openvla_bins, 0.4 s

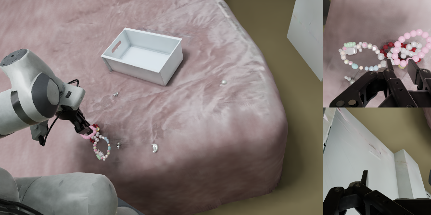R 513 72 181, 48 9 88, -83 -29 48, 88. L -255 71 823, 25 55 80, -47 -65 60, 29. Camera 696, -25 -55 -80

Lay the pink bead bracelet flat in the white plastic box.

128 128 128 128 128 128 255 128 138 137 132 136 138 88
